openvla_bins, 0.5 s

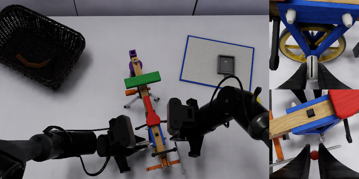R 103 119 840, -50 42 76, 4 -86 51, 9. L 17 149 897, 80 7 59, 24 87 -43, 14. Camera 931, 0 -40 -92

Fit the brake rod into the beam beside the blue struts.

128 128 128 128 128 128 0 128 128 128 128 128 128 0
